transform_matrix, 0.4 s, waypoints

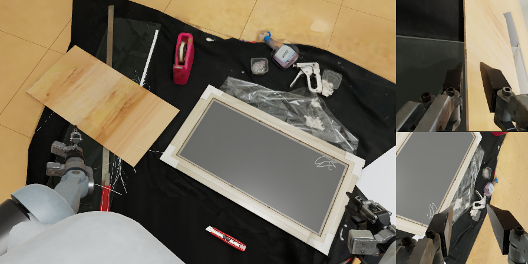R 453 -186 428, 44 59 -68, 44 52 73, 39. L 213 707 24, 52 76 -39, 57 3 82, 19. Camera 111 -2 1187, 31 25 -92, 62 -78 0
right matrix: -0.788 0.436 0.436 0.453 0.615 0.522 0.591 -0.186 0.030 0.734 -0.679 0.428; gripper: 0.039
left matrix: -0.638 0.569 0.519 0.213 0.649 0.035 0.760 0.707 0.414 0.822 -0.391 0.024; gripper: 0.019

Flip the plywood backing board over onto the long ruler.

right matrix: -0.787 0.436 0.436 0.453 0.616 0.522 0.590 -0.185 0.029 0.733 -0.680 0.429; gripper: 0.040
left matrix: -0.644 0.567 0.513 0.188 0.648 0.048 0.760 0.702 0.406 0.822 -0.399 0.062; gripper: 0.040
